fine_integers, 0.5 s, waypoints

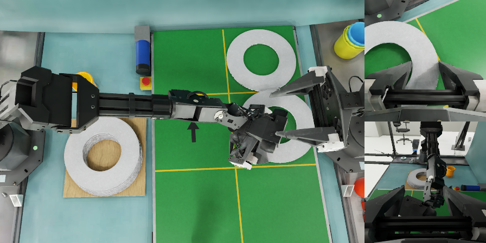R -7 -183 273, -3 99 -12, 100 3 2, 67. L -36 -214 69, -31 -67 -68, -90 44 -3, 48. Camera -160 -4 769, 28 0 -96, -4 -100 -1
-717,-18310,27290,-12689,-13251,-11410,6660,-3650,-21402,6923,12549,-20362,5799,4799

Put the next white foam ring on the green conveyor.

-718,-18308,27306,-12676,-13242,-11407,6660,-3642,-20887,4976,12852,-20442,5432,3748
